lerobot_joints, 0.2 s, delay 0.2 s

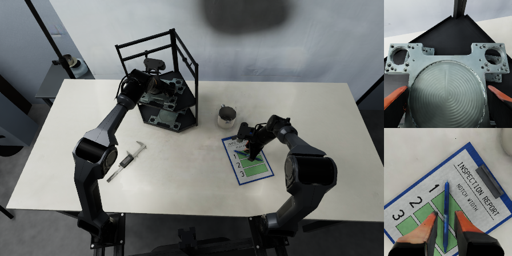R joints -9 101 -55 21 49 -86, 313 -252 69, 8 26 -96, 93 -37 -2, 23. L joints -27 116 -113 11 58 -15, 519 116 217, 57 -13 -81, -22 -98 0, 94. Camera -102 -38 920, 52 2 -86, 2 -100 -2
{"right_j1.pos": -8.9, "right_j2.pos": 101.3, "right_j3.pos": -55.5, "right_j4.pos": 20.6, "right_j5.pos": 48.5, "right_j6.pos": -86.1, "right_grip.pos": 23, "left_j1.pos": -26.7, "left_j2.pos": 116.3, "left_j3.pos": -112.5, "left_j4.pos": 10.7, "left_j5.pos": 57.5, "left_j6.pos": -14.6, "left_grip.pos": 94}

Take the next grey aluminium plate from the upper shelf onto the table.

{"right_j1.pos": -8.9, "right_j2.pos": 101.3, "right_j3.pos": -55.5, "right_j4.pos": 20.6, "right_j5.pos": 48.5, "right_j6.pos": -86.1, "right_grip.pos": 24, "left_j1.pos": -26.8, "left_j2.pos": 116.3, "left_j3.pos": -113.3, "left_j4.pos": 10.9, "left_j5.pos": 57.5, "left_j6.pos": -14.8, "left_grip.pos": 82}
